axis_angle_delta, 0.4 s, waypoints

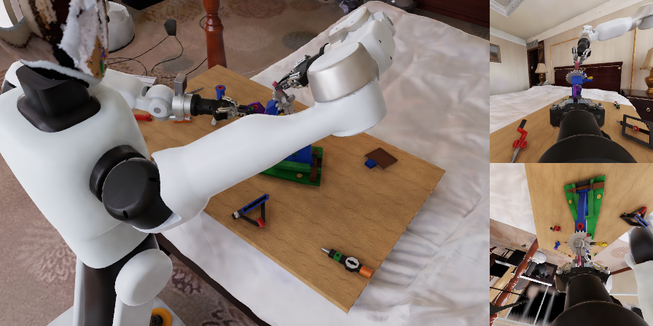R 540 -40 390, -15 71 -69, -91 -38 -19, 14. L 515 23 280, 54 -84 -1, -84 -54 0, 8. Camera -198 -616 1003, 52 49 -70, 69 -72 0

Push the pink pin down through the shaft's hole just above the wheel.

right position: 0.6 -0.9 -1.0; rotation: -0.72 -0.17 -0.67 0.3; gripper: 0.0
left position: 0.1 0.1 0.0; rotation: -0.27 -0.64 0.71 0.1; gripper: 0.0
